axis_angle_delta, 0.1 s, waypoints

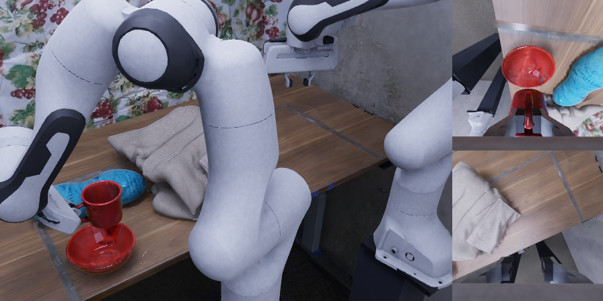R 385 -208 332, -1 2 -100, -43 -90 -1, 36. L 392 447 191, 4 -69 -72, 100 6 0, 9. Camera -455 628 856, 69 -49 -54, -58 -82 0

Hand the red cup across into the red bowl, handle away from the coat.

right position: -0.4 -1.0 -0.3; rotation: -0.86 -0.47 0.20 1.6; gripper: 3.5
left position: 0.1 2.2 -4.7; rotation: -0.94 0.25 -0.25 0.6; gripper: 0.0
